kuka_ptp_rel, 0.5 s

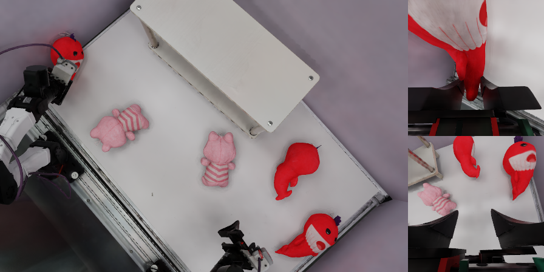R joints -2 60 40 -13 -2 12, 327 -304 170, 84 0 -54, -11 -98 -17, 84. L joints 43 66 28 -21 -5 30, 154 493 40, 31 41 -86, 30 -90 -32, 36. Camera 394 -41 1191, 4 5 -100, 75 -66 0

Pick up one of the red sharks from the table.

L: PTP_REL {A1 0.03, A2 0.05, A3 -0.01, A4 0.04, A5 0.01, A6 0.06}
L: GRIP(0.0)
